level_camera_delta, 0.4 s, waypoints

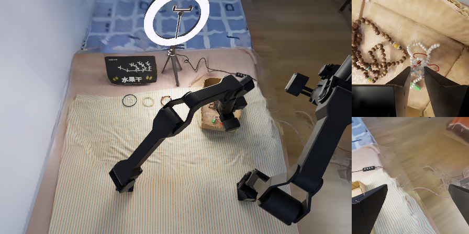R 455 530 377, 40 69 60, 84 -3 -54, 86. L 218 795 434, 9 99 7, 27 4 -96, 14. Camera 831, 1 88 48, 100 -2 0

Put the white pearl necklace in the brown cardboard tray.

R500500500 L499494501500500500516
